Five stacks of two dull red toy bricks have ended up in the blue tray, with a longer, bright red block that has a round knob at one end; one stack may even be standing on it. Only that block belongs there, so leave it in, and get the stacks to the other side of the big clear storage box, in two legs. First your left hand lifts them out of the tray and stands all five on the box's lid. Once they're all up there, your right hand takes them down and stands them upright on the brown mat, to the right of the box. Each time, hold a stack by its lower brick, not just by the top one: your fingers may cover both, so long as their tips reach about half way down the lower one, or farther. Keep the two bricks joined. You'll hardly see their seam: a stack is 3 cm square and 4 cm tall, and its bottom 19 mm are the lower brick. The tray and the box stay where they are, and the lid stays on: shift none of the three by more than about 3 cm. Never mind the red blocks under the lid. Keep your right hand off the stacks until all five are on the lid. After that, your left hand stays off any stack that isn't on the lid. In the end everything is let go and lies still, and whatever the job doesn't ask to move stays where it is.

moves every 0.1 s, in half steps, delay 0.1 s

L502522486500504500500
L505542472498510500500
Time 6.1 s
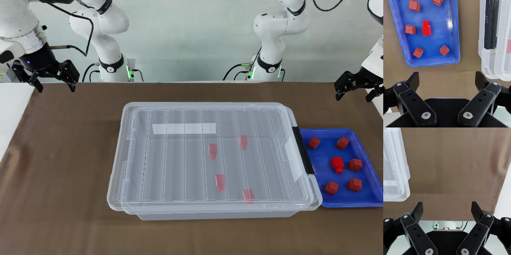C553 R410635382498600508400499496087e405581495 L628643385502600508400501507087e611582498

L507566456498514502491
L508582446498520502491
L508590442498522502486
L510590440496522502494
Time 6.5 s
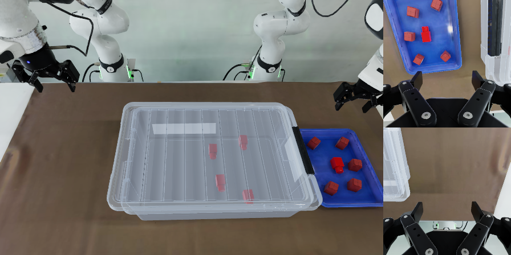C553 R410635382498600508400499496087e405581495 L629651380502600507401501513079e612583494

L508586440496522502490
L508582442496522502495
L508580444496522502491
L508580442496522502495
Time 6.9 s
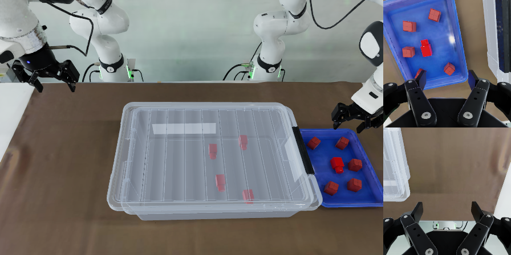C553 R410635382498600508400499496087e405581495 L630664372502600506402501522069e613586486

L508580440496522502490
L508580438496522502495
L508580436496522504490
L510578432496522504495
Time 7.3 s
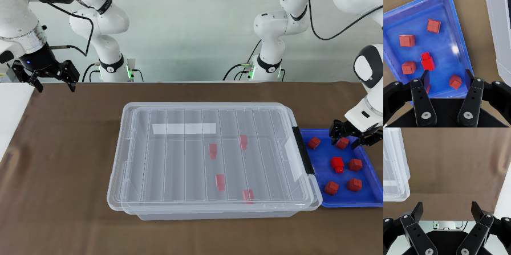C553 R410635382498600508400499496087e405581495 L631677365502600505405500531059e614590479

L510576430496522504491
L510576428496522504500
L510572430494520504500
L510564434494518504500
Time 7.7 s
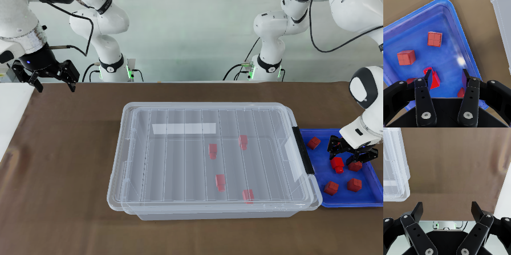C553 R410635382498600508400499496087e405581495 L632689357502600503409500541050e615595472

L510554442496516504500
L507532456496512504500
L507524460496510504500
L505518464496510502500
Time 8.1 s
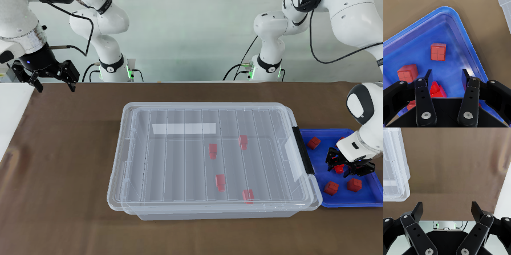C553 R410635382498600508400499496087e405581495 L633698352501600503411500546050e617600466

L505516466496508502500
L505516468496508502500
L505518470496508502500
L505518470496508502500
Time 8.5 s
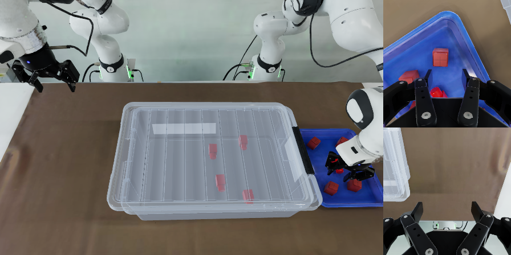C553 R410635382498600508400499496087e405581495 L634701349501600502412500548050e617602463

L505516470498508502500
L507516470498508502500
L507510474498506502500
L507506478498506502500
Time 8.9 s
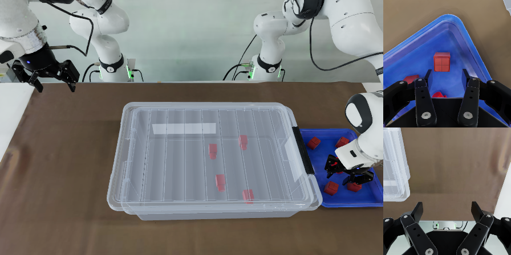C553 R410635382498600508400499496087e405581495 L634703347501600502413500550050e617604462

L505502482
L504498484
L504498486
L504498486
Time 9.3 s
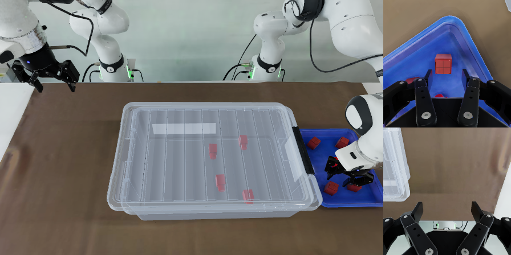C553 R410635382498600508400499496087e405581495 L634704347501600501414500551050e618605461

L504500488
L504502492
L502502496
hold
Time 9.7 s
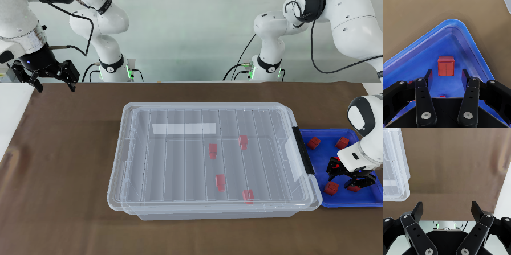C553 R410635382498600508400499496087e405581495 L634704345500600500415500552050e619606460

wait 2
L500498504
L500498504
L500498504
L500498504
L500498504
hold
L500524502
L500544502
L500560502
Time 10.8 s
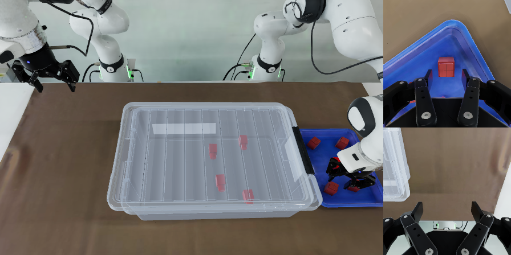C553 R410635382498600508400499496087e405581495 L634705345500600501415499552050e619607459

L500558500
L500556498
L500546498
L500538500
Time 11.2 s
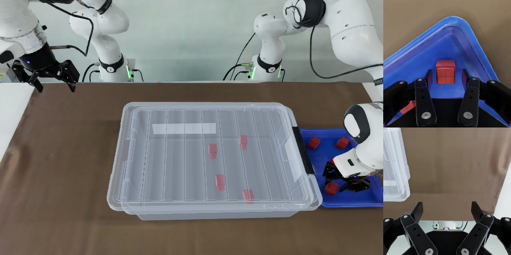C553 R410635382498600508400499496087e405581495 L634712345499600502415498552050e619609458

L500532500
L500530500
L500528500
L500530500
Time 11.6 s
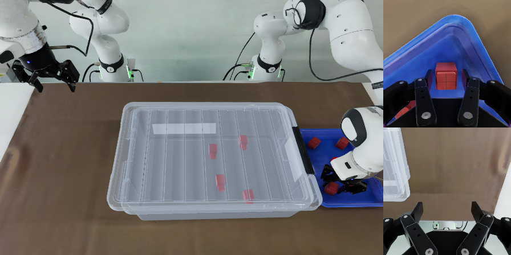C553 R410635382498600508400499496087e405581495 L634716345499600502415498552050e619611456

L500530502
L500524502
L500518502
L500512500
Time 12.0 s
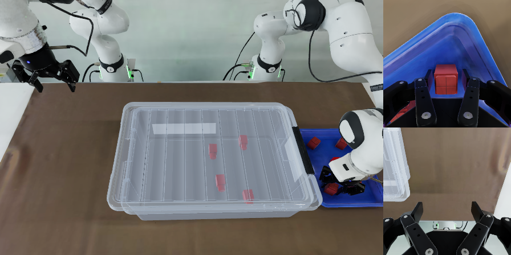C553 R410635382498600508400499496087e405581495 L634718345499600502415498552050e620611456

L500510500
L500508502
L500504502
L498500504
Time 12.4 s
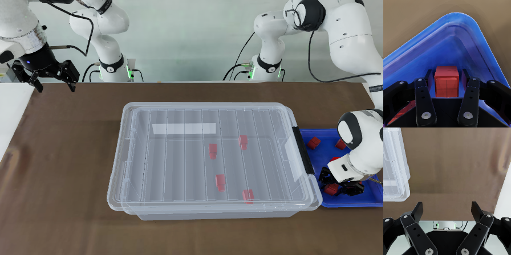C553 R410635382498600508400499496087e405581495 L634720345500600501415499552050e620612456

L500496502
L500494502
L500494502
L502494502
L502496504
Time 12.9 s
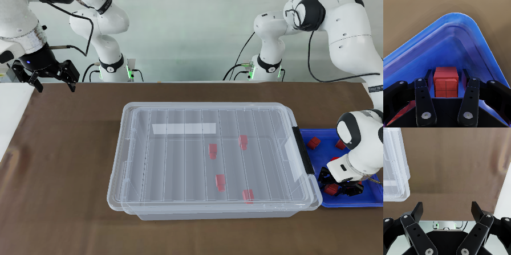C553 R410635382498600508400499496087e405581495 L634720345500600500415500553050e619611456

L500498504
L500500504
hold
hold
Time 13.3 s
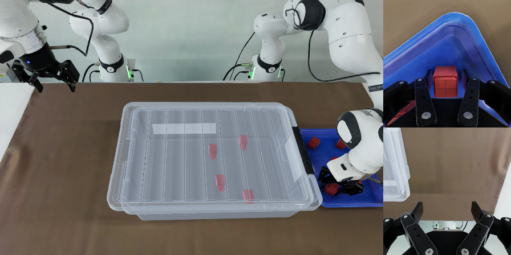C553 R410635382498600508400499496087e405581495 L634720345500600500415500553050e619611456

hold
hold
L502500500500498500460
L502500500500498500460
L502500500500498500460
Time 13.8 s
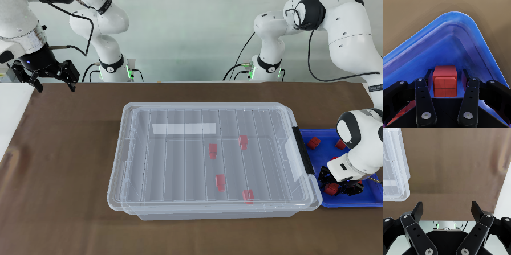C553 R410635382498600508400499496087e405581495 L634720345500600501415500552042e619611456

L500500500500498500466
L500500500500500500469
L498500500500500500469
L500500500500500500469
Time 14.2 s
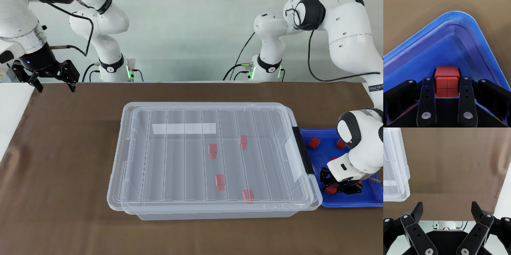C553 R410635382498600508400499496087e405581495 L634720345500600501415500552031e619611457

L496452500
L492404502
L476362509500494500490
L460338515500490500490
L443334518500486502490
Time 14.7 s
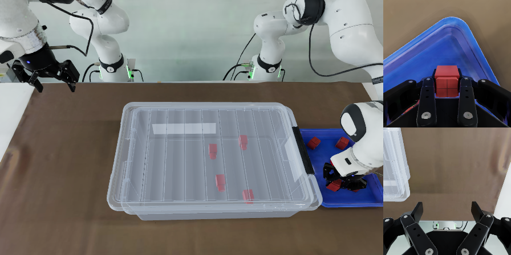C553 R410635382498600508400499496087e405581495 L633708346501600500414501551031e618606460

L435342522502486502490
L429354522502486502490
L425362522502486502490
L411374521502486504490
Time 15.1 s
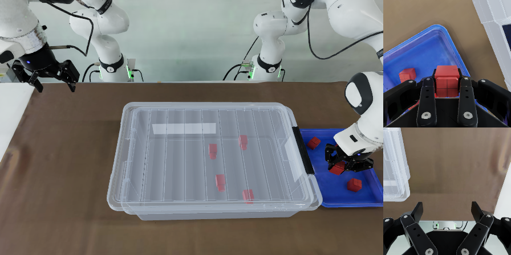C553 R410635382498600508400499496087e405581495 L624684349501600500410501544031e614598468

L397384525502486504490
L395412525502488504490
L397434523502490504490
L403458523502490504490
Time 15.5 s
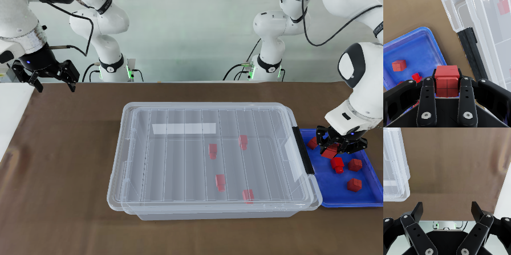C553 R410635382498600508400499496087e405581495 L610667354501600499407502537031e610593474

L407474525502492504490
L407486527502492504490
L405494533502492502490
L403498537504492502490
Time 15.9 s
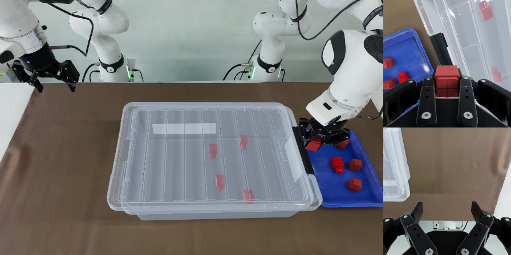C553 R410635382498600508400499496087e405581495 L596662357501600499405501532031e606591477

L403500537502492502490
L405500537502492502490
L407500535502492502490
L407498535500494500490
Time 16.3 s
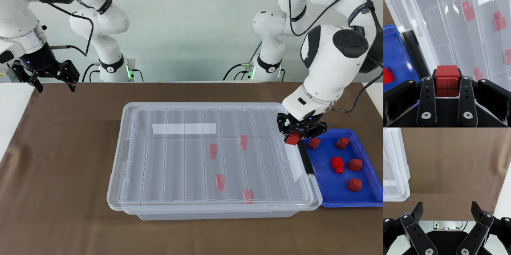C553 R410635382498600508400499496087e405581495 L582662362500600500404500527031e603589480

L407498533500494500490
L407498531498494500490
L407500531498492500490
L409500529498492500490
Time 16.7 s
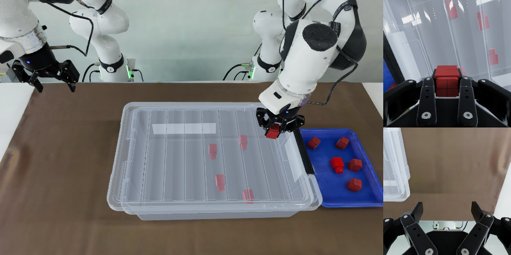C553 R410635382498600508400499496087e405581495 L567662367500600501403500522031e600588482

L409500529498492500490
L409500527498494500490
L407500525498494500490
L407500525498492500490
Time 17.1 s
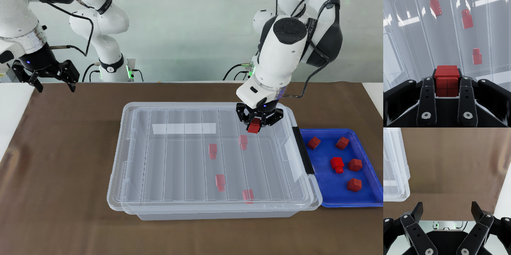C553 R410635382498600508400499496087e405581495 L553662373500600501402500517031e597588484

L407500525498492500490
L405500523498492502490
L403500521498494502490
L403500517498494502490
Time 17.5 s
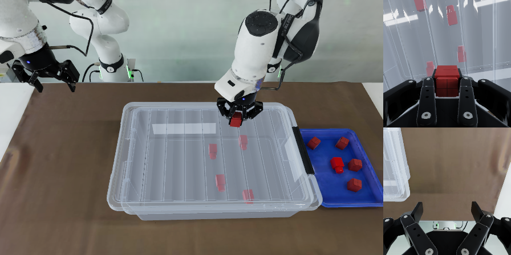C553 R410635382498600508400499496087e405581495 L540662378500600501401500512031e594588485

L402502515500494500490
L400502513500492502490
L396502509500492502490
L396502509500492502490
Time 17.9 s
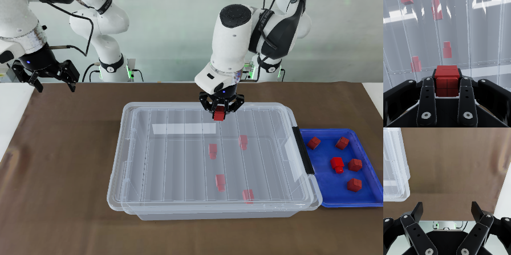C553 R410635382498600508400499496087e405581495 L527662384501600500400501508031e591588485

L394502507500492502490
L394500509502492502490
L394500509502492500490
L394504511504492500490
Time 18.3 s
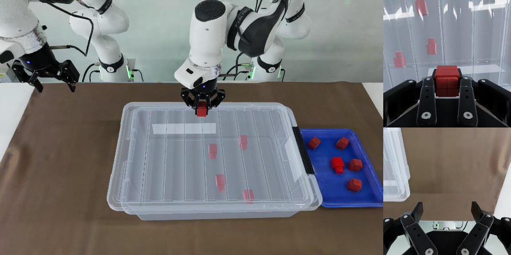C553 R410635382498600508400499496087e405581495 L513662388500600499400500503031e587590484

L396506511504492500490
L422506502
L432518498
L442524496
